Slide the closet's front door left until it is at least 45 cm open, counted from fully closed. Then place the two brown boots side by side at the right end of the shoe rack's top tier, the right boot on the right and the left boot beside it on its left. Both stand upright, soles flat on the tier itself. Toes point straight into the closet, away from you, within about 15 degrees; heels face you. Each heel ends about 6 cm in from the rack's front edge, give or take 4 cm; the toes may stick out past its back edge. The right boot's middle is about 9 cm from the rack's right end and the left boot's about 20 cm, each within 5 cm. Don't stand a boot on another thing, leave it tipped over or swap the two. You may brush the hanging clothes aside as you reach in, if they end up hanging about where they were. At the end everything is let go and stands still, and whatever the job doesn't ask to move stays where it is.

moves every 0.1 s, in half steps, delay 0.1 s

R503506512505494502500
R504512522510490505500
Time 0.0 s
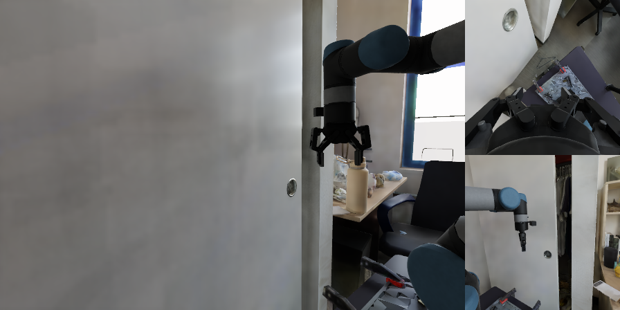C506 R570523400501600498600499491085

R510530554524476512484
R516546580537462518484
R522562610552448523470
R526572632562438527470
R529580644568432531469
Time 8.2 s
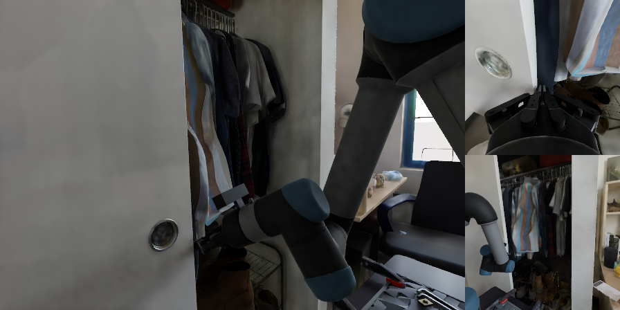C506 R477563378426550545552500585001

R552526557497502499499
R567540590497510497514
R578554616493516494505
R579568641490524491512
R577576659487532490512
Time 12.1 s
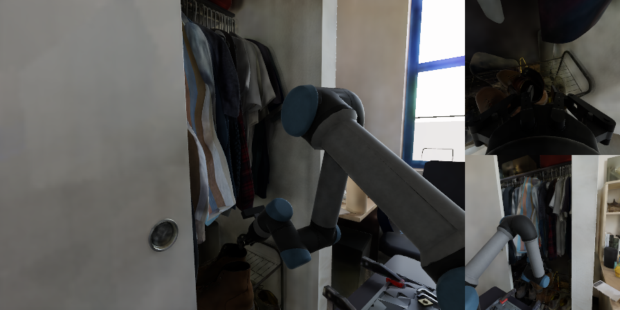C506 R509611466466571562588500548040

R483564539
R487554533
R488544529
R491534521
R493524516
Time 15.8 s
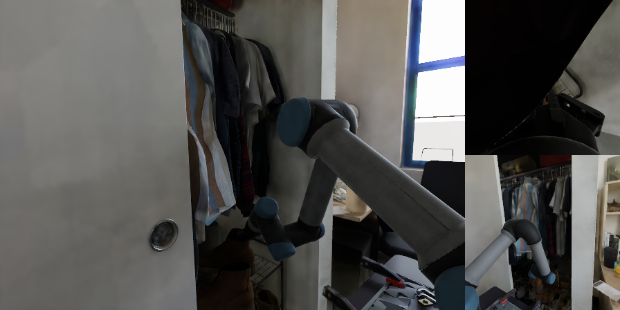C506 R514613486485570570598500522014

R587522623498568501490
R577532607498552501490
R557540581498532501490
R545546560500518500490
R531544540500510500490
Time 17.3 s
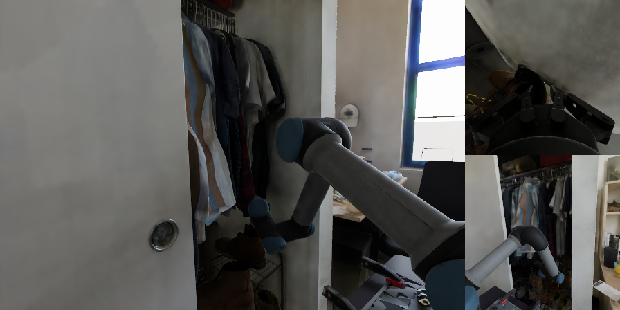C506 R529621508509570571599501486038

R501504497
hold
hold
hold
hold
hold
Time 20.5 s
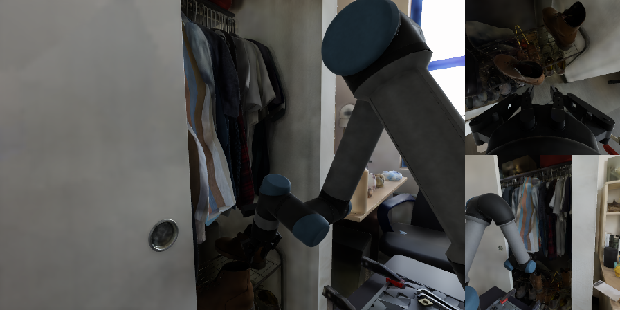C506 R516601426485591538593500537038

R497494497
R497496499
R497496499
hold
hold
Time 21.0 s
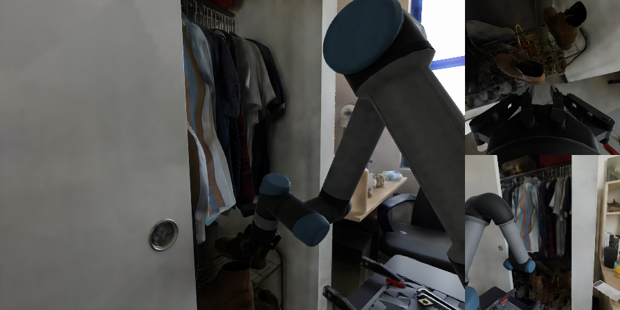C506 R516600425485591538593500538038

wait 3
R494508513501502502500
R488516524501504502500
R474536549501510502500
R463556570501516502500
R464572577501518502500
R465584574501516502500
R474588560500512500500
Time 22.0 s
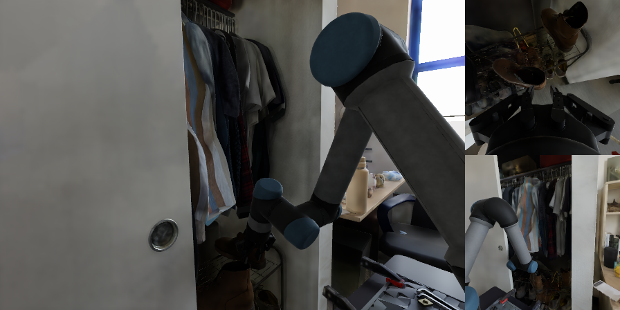C506 R512605432486591539594500533038

R482588548500508500500
R489580537
R494572528
R497556520
R500542515
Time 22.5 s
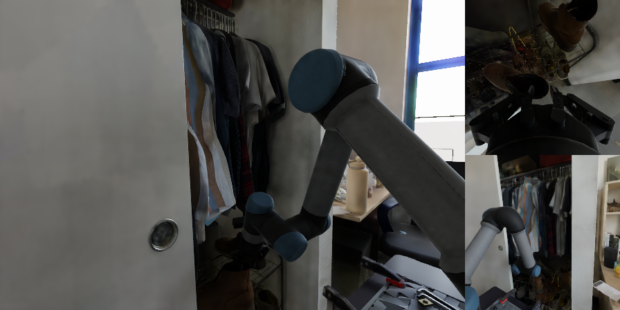C506 R508617438487591540596500530038

R500528511
R501518508
R502512506500502500492
R504510505500502500492
R504508505500500500462
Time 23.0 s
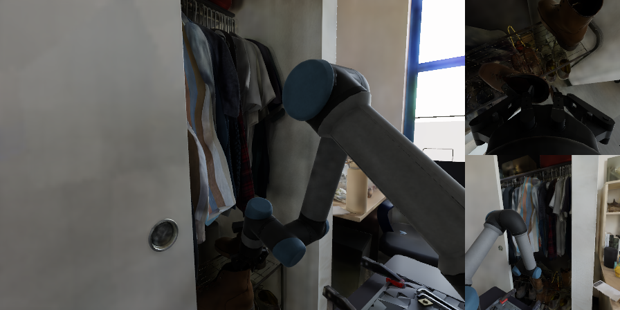C506 R508620439487591540596500529038

R504506505500500500462
R503504503500500500469
R501502502500500500470
R500494500500500500483
R497484499500500500486
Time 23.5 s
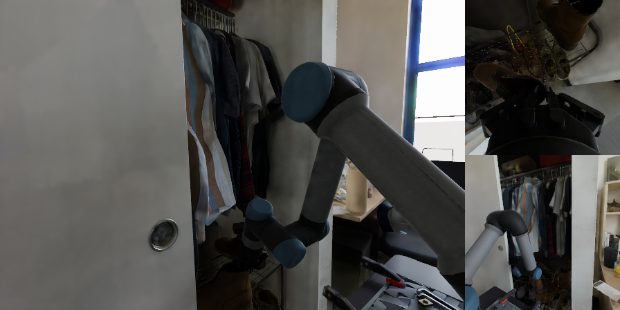C506 R509622440488591540596500529014

R497466499500500500486
R497450499500500500486
R497442499
R497440499
R497450499
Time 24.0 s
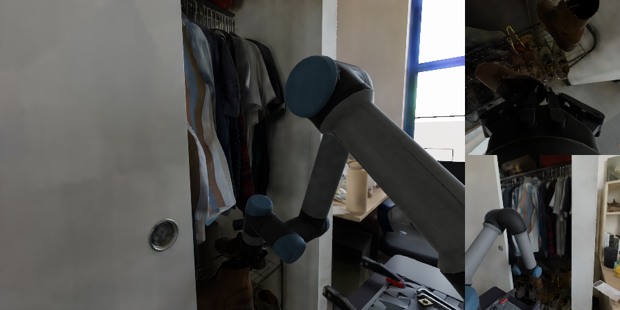C506 R509618440488591540596500529014

R496464500
R496474500
R496482500
R497486499
R497486499
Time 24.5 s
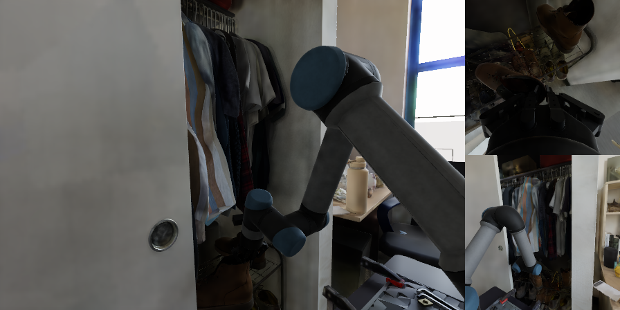C506 R509614440488591540596500529014

R497488499
R497492499
R497496499
hold
hold
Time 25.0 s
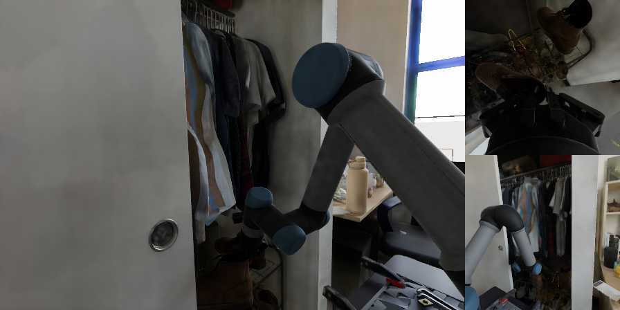C506 R509612440488591540596500529014

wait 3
R504502509500506500490
R507502519500514500490
R518502547500534500490
R528502571500552500490
R535504596500568500490
R539504611500578500490
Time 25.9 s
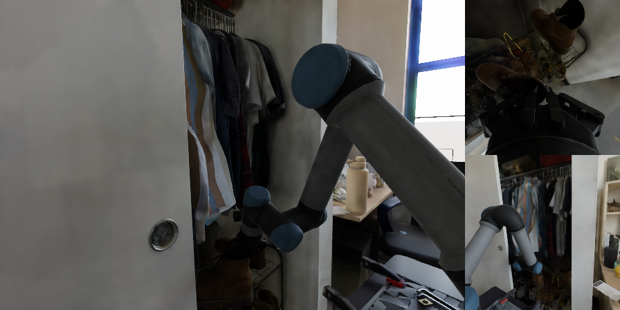C506 R510612444492591541598500518014

R528502631500580500490
R517502646500578500490
R500504657500568500490
R485508663500558500490
R479518648500544500490
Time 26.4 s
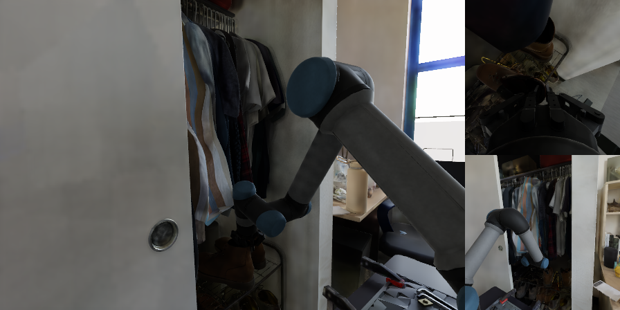C506 R512612463508591541598501479014

R478528631500532500490
R484536601500520500490
R489542575500512500490
R496540551500506500490
R500536532
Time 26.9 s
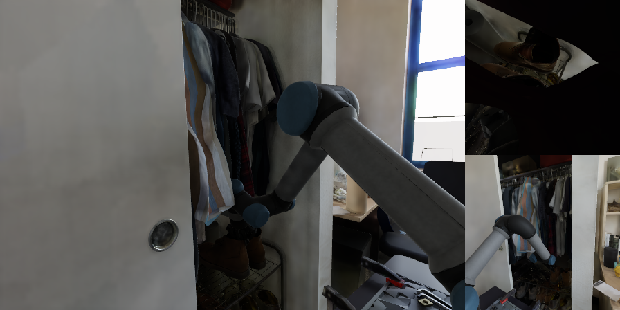C506 R508616481514591540593501464014

R502528521
R503520514
R504514509499502498518
R506508509499502498518
R505506507500502500518
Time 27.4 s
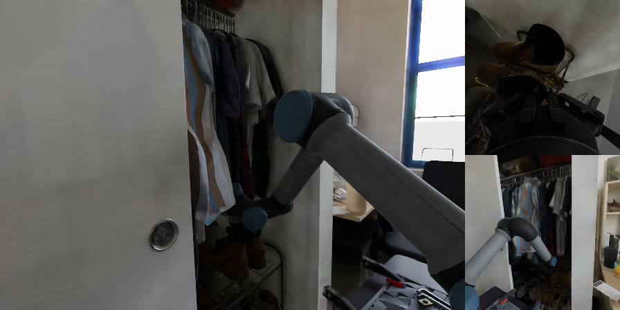C506 R508619483514591539593501464014

R507504506500502500518
R505504502500500500509
R504504500
R504504499
R501502497
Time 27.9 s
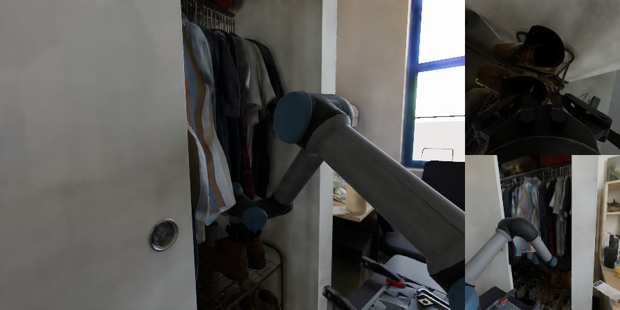C506 R509620485515591540593501463032

R500502496
R500502496
hold
hold
hold
hold
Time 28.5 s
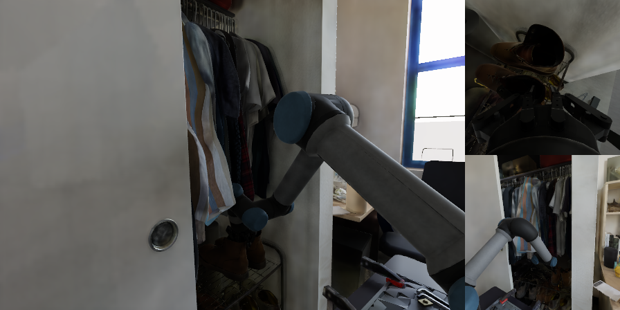C506 R509620484515591539593501463032

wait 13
R497492499
R497484497
R496464491
R494446485
R497424471500498500500
R500408457502496499500
R517402429506484498500
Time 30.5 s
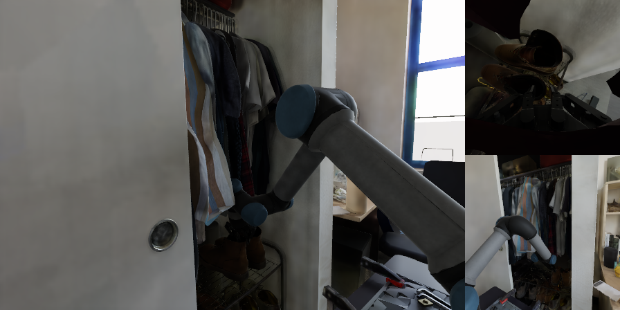C506 R508613482514591540593501464032

R533404403509474496500
R553412374514460497500
R569422353516450496500
R579428336517444495500
R585432327520440496500
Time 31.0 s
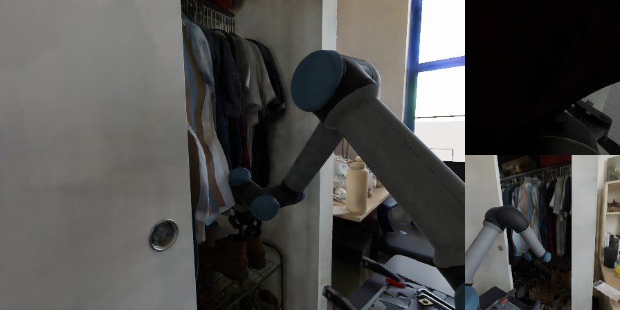C506 R514599465508588547598502481032

R585438329520440496500
R583440334520442496500
R569452363516452496500
R556462390514462497500
R539476429508474499500
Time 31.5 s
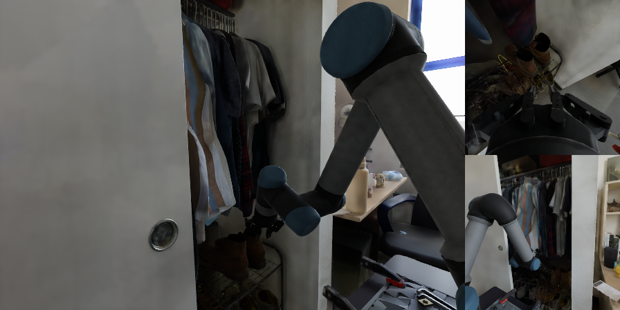C506 R524591444495583555600501507032

R526486456506484498500
R515494477502492499500
R511498489
R507500495
R506500500
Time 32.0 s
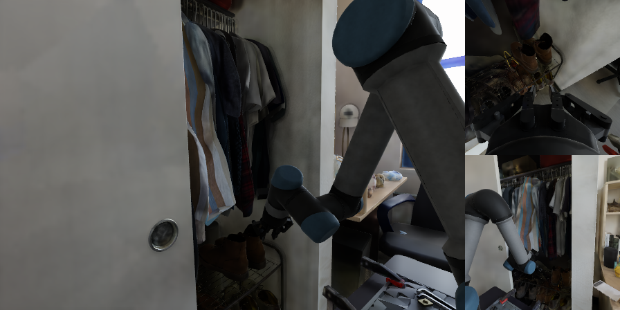C506 R528588437491582557599500516032

R504502500
R504502500
hold
hold
hold
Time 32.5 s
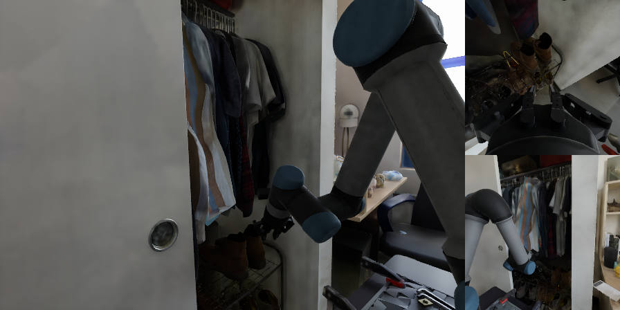C506 R528588436491582556599500516032

hold
hold
hold
hold
hold
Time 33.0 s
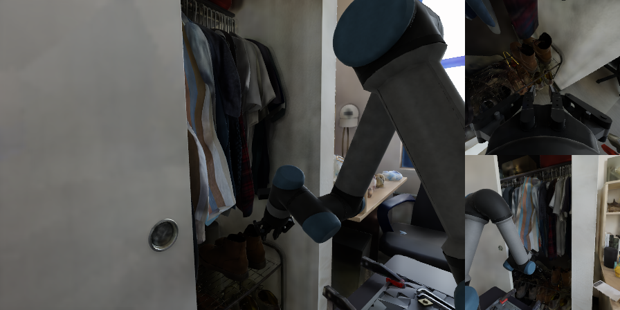C506 R528588436491582556599500516032

hold
hold
hold
hold
hold
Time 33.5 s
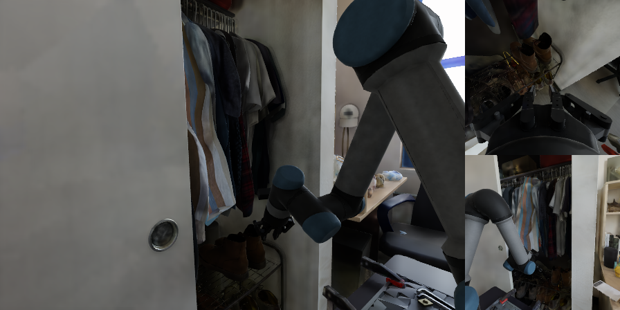C506 R528588436491582556599500516032

done
